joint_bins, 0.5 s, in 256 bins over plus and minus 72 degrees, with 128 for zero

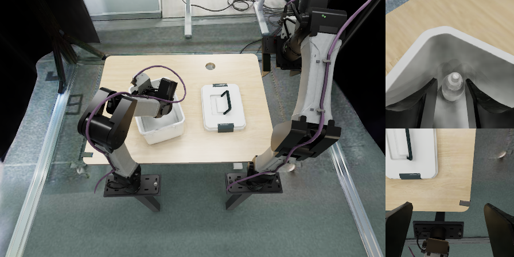R joints -11 86 110 -86 -6 -10, 280 -275 307, 47 1 -88, 0 -100 -1, 87. L joints -25 95 41 3 -65 -48, 354 220 74, 63 70 -33, 74 -67 0, 34. Camera -199 8 838, 47 -1 -88, -2 -100 0

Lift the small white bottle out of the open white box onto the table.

128 128 128 128 128 128 255 128 128 127 130 128 129 98
